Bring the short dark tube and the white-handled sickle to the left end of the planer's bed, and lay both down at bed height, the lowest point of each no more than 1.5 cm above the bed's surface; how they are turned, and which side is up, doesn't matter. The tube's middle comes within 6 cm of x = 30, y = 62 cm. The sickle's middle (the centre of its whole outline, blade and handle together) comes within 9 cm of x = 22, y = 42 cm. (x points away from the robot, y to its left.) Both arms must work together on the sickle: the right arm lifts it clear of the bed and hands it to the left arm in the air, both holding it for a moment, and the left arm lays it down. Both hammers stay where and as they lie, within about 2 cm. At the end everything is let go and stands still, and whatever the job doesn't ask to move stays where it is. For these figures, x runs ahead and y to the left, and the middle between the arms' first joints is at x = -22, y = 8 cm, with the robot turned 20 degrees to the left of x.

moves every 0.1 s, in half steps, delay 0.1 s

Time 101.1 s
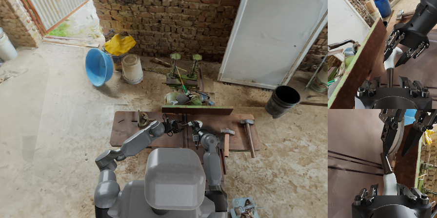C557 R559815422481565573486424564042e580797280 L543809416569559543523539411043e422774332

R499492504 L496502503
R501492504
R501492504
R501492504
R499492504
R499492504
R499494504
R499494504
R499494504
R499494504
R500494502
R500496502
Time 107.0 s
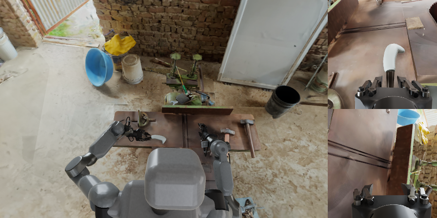C557 R568801407480564574486423563068e593792267 L480834402576565508501512401038e388762317

R500504498 L481490497
R500504498 L465476495
R500504498 L440458493
L430442492
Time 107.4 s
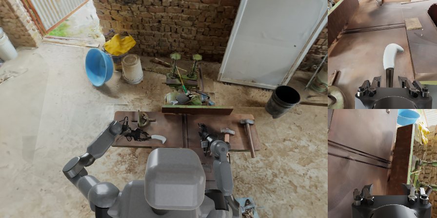C557 R568801407480564574486423563068e593792267 L477832401576565508501512401041e386760316

Re514492498 L439450495
Re516492498 L457464496
L481484495
L492496499
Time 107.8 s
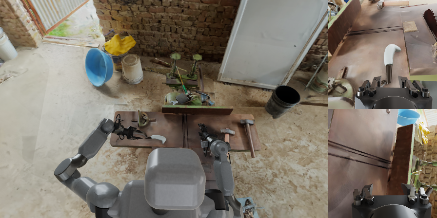C557 R568801407480564574487423563068e595791267 L466822400576565508501512401041e380754312

hold
hold
hold
hold
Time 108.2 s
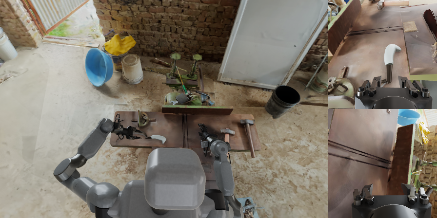C557 R568801407480564574486423563068e595791267 L465821400576565509501512401041e379754312

hold
hold
hold
hold
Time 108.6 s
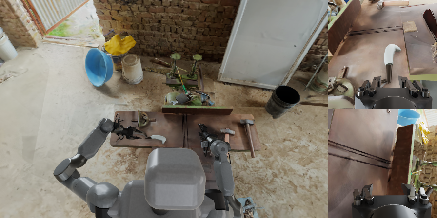C557 R568801407480564574486423563068e595791267 L465821400576565508501512401041e379754312

hold
hold
hold
hold
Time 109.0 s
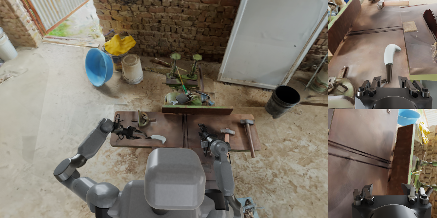C557 R568801407480564574486423563068e595791267 L465821400576565508501512401041e379754312

done
